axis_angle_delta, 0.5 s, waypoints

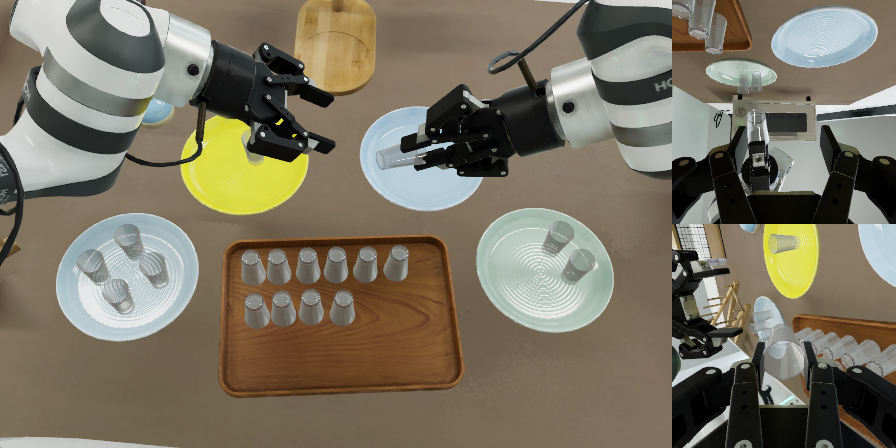R 455 -79 188, -1 84 -54, -11 -54 -83, 33. L 487 30 192, 7 -84 -55, 100 8 0, 67. Camera -16 3 850, 49 1 -87, 6 -100 2

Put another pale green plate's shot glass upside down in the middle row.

right position: 2.0 5.5 0.6; rotation: 0.97 -0.17 0.19 17.9; gripper: 0.0
left position: -1.5 0.9 0.3; rotation: -1.00 -0.08 0.03 15.6; gripper: 6.7
